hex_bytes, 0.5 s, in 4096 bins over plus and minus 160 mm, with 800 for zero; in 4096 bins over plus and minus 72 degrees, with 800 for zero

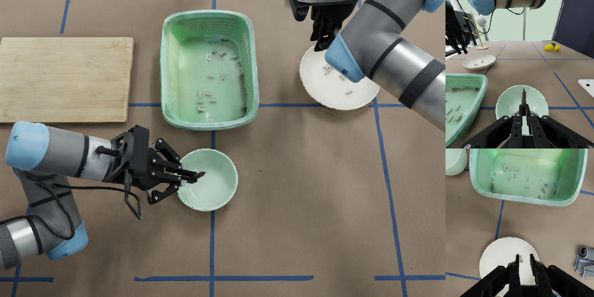R 221 682 510, -2 100 1, -19 -1 98, 26. L -59 717 204, 82 58 -1, -1 0 -100, 11. Camera 796, 1 94 35, 100 -1 0

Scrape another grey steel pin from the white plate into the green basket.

6667C1A627EF8067CEB2C800800800800800800FF4
